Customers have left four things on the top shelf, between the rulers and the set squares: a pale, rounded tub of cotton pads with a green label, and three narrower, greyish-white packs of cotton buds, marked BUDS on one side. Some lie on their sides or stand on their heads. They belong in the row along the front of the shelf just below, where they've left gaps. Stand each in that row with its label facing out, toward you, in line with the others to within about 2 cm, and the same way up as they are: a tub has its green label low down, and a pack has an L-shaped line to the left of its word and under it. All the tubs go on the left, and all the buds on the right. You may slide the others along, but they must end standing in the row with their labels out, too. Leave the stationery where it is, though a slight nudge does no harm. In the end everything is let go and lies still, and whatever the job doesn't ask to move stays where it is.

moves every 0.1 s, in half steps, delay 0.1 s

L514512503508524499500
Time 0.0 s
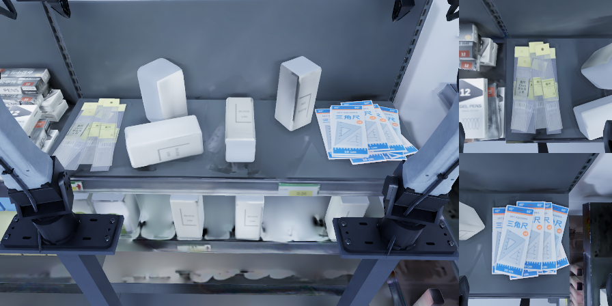C545 R590568408500588548600500500098 L413568411502589546600498499098

L528522504516550497500
L540544493520568494500
L543550486524576494500
L546558480526580494500
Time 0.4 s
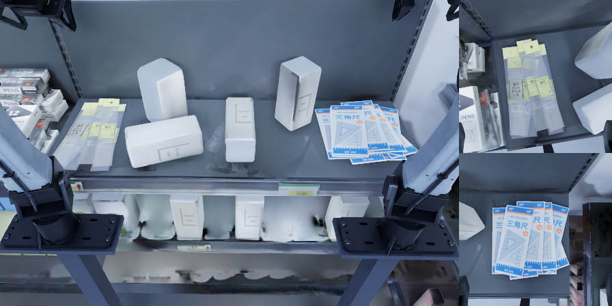C545 R590568408500588548600500500098 L416576409515587546597496477098

L546560480528580494500
L546566478529580491500
L548568474529580491500
L552572469531580489500
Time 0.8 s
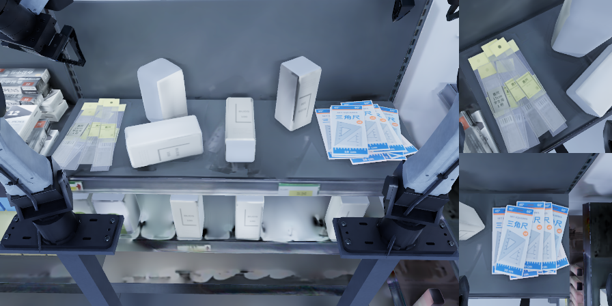C545 R590568408500588548600500500098 L421590404534584543583495445098

L553572467533578489500
L553574463535576487500
L555576459535576485500
L553570459535572485500
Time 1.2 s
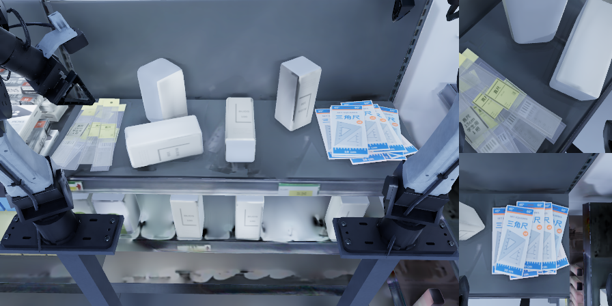C545 R590568408500588548600500500098 L427606397552578535558497419098

L551568460533566483500
L543560468523550486500
L538552477515538487500
L533538487505524490500
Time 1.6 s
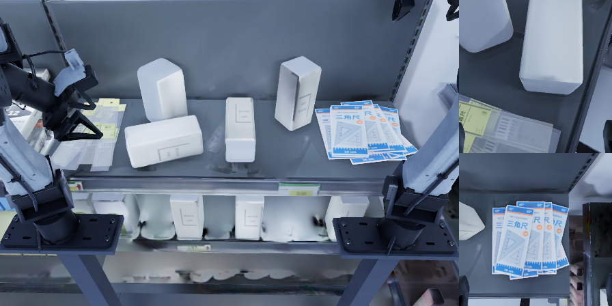C545 R590568408500588548600500500098 L432619392562574526535503406098

L532532493497514490500
L526518494497508490500
L520508494497502490500
L513500493497500490500
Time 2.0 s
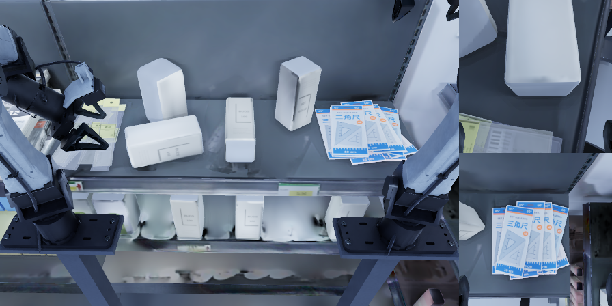C545 R590568408500588548600500500098 L434623392564574522528504404098

L515498489495500490500
L515496487493500489500
L517496487493500489500
L515496487493500489500
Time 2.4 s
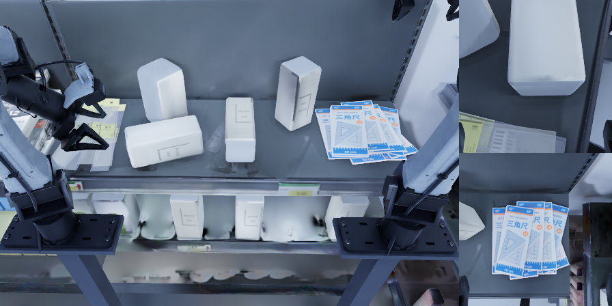C545 R590568408500588548600500500098 L434623393564574523528505404098

L513496487493500491500
L509496491495500492500
L505498494
L504500498
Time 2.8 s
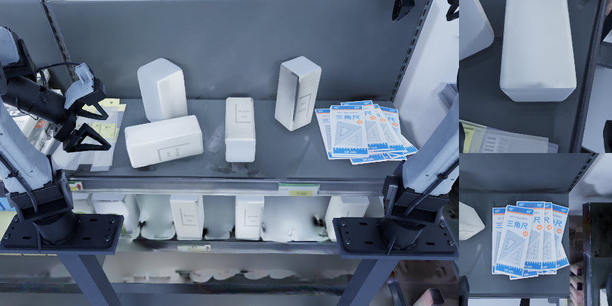C545 R590568408500588548600500500098 L436623391567571521529501404098

L500500498
hold
hold
hold
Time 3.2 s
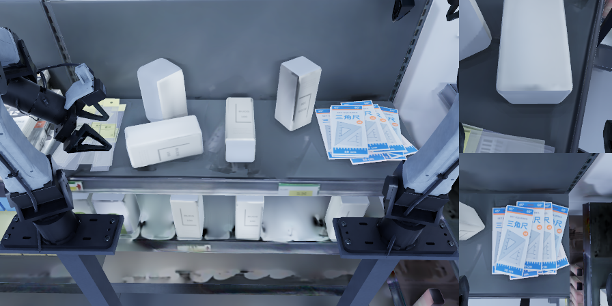C545 R590568408500588548600500500098 L436623391567571520529500404098

hold
L511514515502496502500
L524528528504492502500
L535536531504492502500
L533534537508490503500
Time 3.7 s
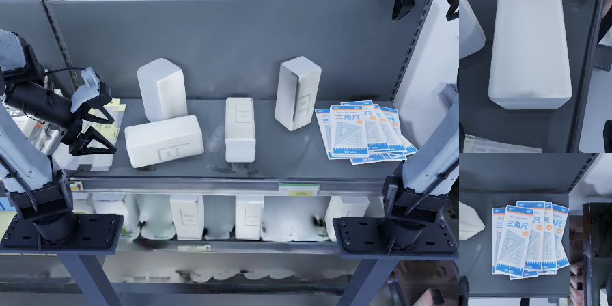C545 R590568408500588548600500500098 L440627391568571518528498404098

L528530542510490503500
L528528542512492503500
L525528540510492503500
L527530536508494503500
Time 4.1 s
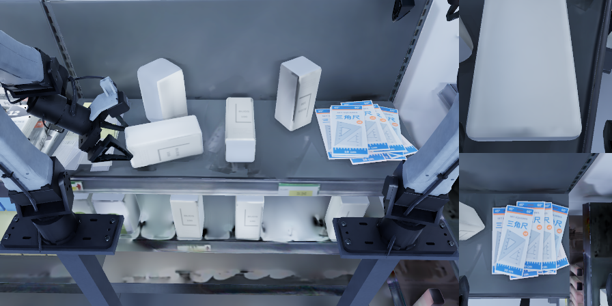C545 R590568408500588548600500500098 L447632393568571519528499404098

L521528530506494503500
L514524527506494503500
L508518525508494505500
L504514522508498505500
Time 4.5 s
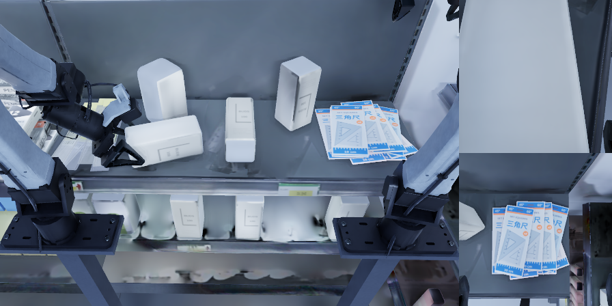C545 R590568408500588548600500500098 L451636393569570517527496404098

L500508520508498505500
L494506521508496505500
L494502519508496505500
L493502517506496505500
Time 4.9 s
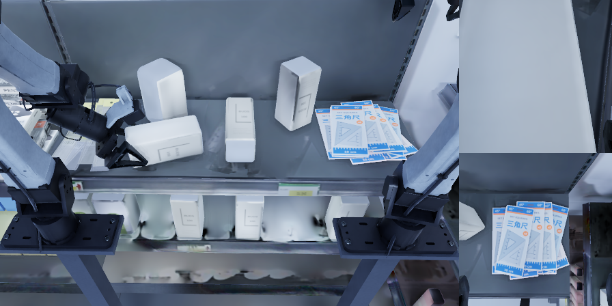C545 R590568408500588548600500500098 L452637393570570518527497404098

L493502517506496505500
L493502517506496505500
L495502512506498505500
L495502508504498506500
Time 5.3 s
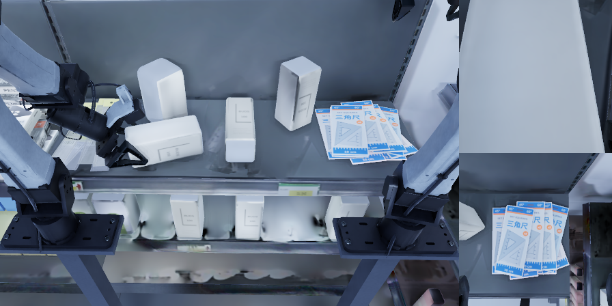C545 R590568408500588548600500500098 L452637395569570520528499404098

L496502504
hold
hold
hold
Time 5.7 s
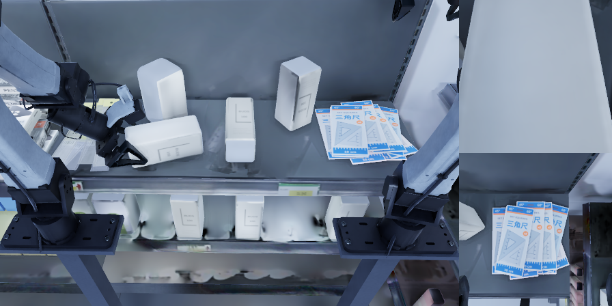C545 R590568408500588548600500500098 L451638395567571520529500404098

hold
R486504497503496484500 L502498500500500500460
R473508492507494467500 L502498500500500500460
R438518479510482455500 L500500500500500500474
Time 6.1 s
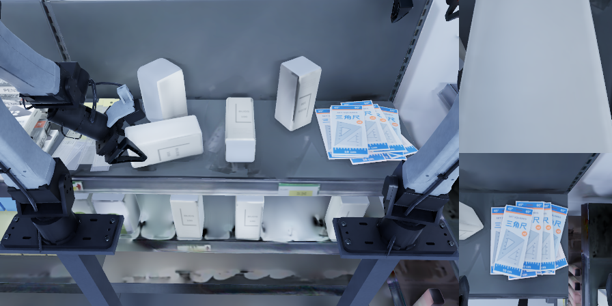C545 R587570408503588547600494504098 L451637395567571521529501404073

R423516468516476448500 L500500500500500500481
R417520465520472448500 L500500500500500498481
R423526466522472450500 L500500500500500498481
R429532468524474452500
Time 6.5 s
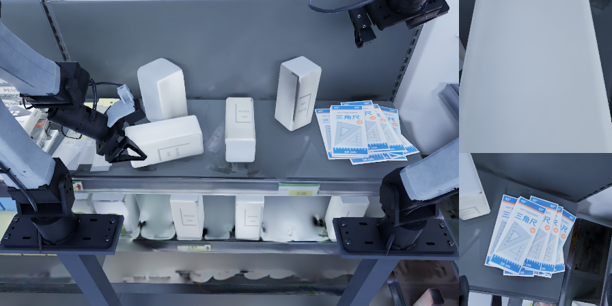C545 R568576401510583555591470529098 L451637395567571521529501404073

R429534470526474454500
R429536466530472455500 L501500492496502498490
R427538462532470457500 L503502486492502499490
R430542458533468459500 L506474481490502497490
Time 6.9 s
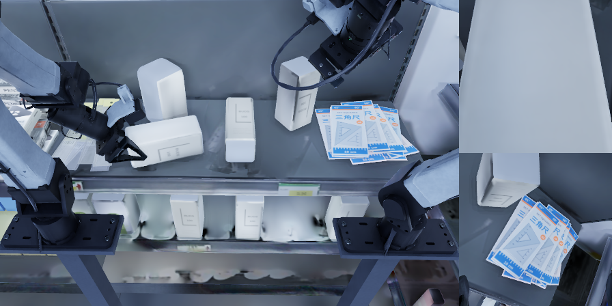C545 R551586392513575565570447548098 L451637395567571521529501404073

R430544456535466461500 L510446479489502493490
R432550452535464461500 L514414481489502487490
R431552446535462463500 L521390488494500480490
R437548441535460465500 L544384480495502468490
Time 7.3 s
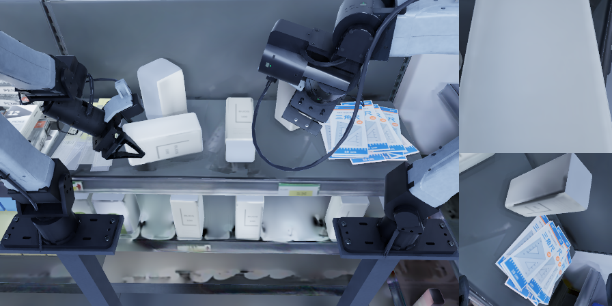C545 R537597381508565576540428557098 L452629393568571519529498404073

R439546439535458465500 L567384466493506460490
R442542433535456465500 L600406449488516459490
R444540431537454463500 L622422445486522459490
R443532423537452465500 L629446441485524461490
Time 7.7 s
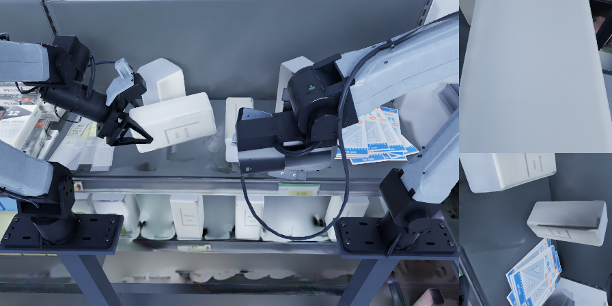C545 R525607367496554584508416554098 L465616386578561511519493402073

R441524419535452465500 L627466441483522463490
R445510422533456467500 L616486450483518469490
R446498428532460471500 L611488462487514471490
R453486440528468478500 L598494478492508475490
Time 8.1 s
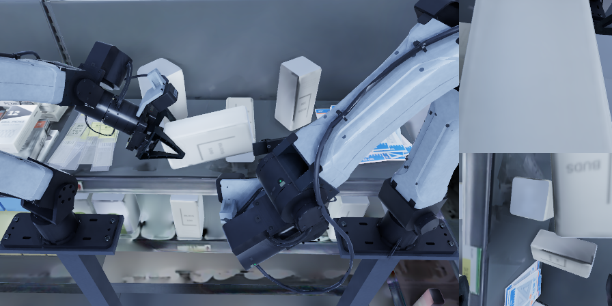C545 R516614352482545587480411542098 L483618372585552491502479402073

R462486449526472478500 L591498486496504476490
R475480484523480484500 L578498497500500480490
R483478513521484488500 L568494502504498480490
R492476523519490492500 L559490505506498481490
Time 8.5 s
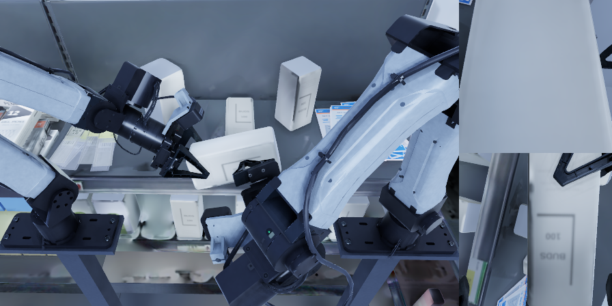C545 R510615346475541587471411534098 L493623365586548482496471405073

R496478518516492495500 L551488506507498483490
R499478512514494495500 L537482511509496485490
R501478510512494495500 L525478516511496485490
R503478510512496495500 L518476519511496487490
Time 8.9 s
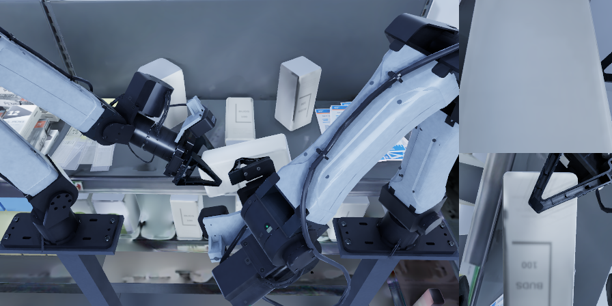C545 R509615347474540588470410532098 L498625364587545481495470405073

R505478510512496495500 L516478519509496489490
R505482510510496495500 L513482517509496491490
R507486509508498495500 L513484515509498491490
R507492507506500496500 L511486513507498493490
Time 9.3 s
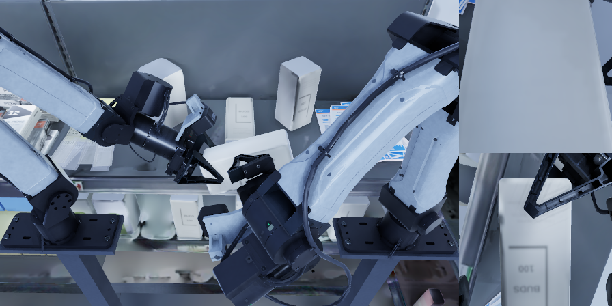C545 R509613348472537589469409528098 L498623365588543483495472404073

R504496504 L509488509506500496490
L507490507
L504492504
R498504498 L504492504
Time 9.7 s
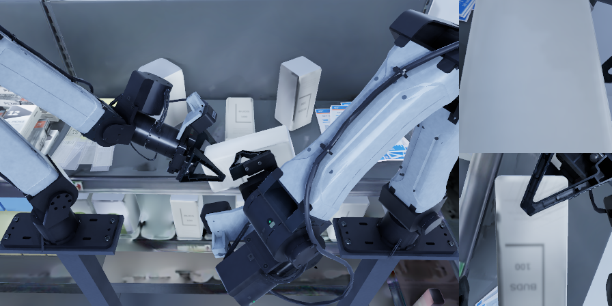C545 R510612348473536589467409526098 L499623365589542483495473404073

R498504498 L504494504
R498504498 L504494504
R498504498 L502496502
R498504498
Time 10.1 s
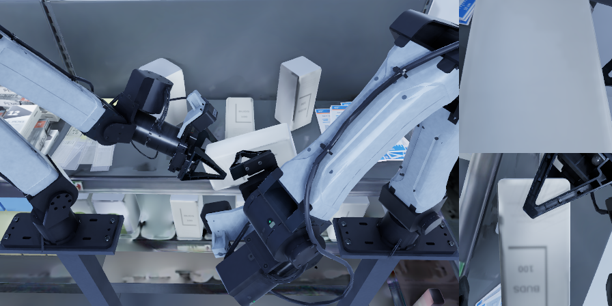C545 R510612348473536589468409527098 L500622366589542484495474404073

R498504498
R498504498
hold
hold
